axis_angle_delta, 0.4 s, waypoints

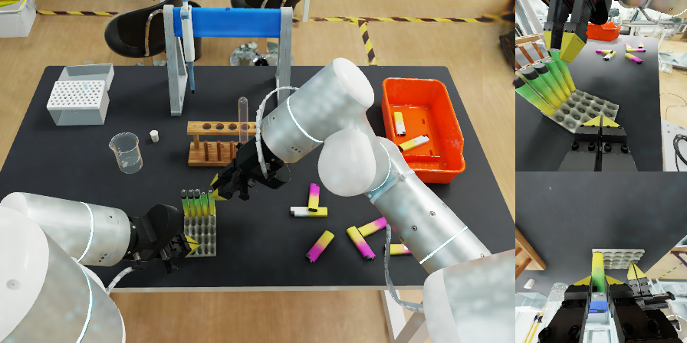R 646 89 82, -2 66 -76, -100 -4 0, 21. L 550 138 20, 31 -64 -71, -90 -43 -1, 0. Camera 66 24 859, 63 -2 -78, -2 -100 1

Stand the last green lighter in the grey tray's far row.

right position: 0.0 0.0 -0.4; rotation: 0.37 -0.67 -0.65 0.1; gripper: 0.9
left rotation: -0.12 0.94 0.32 0.2
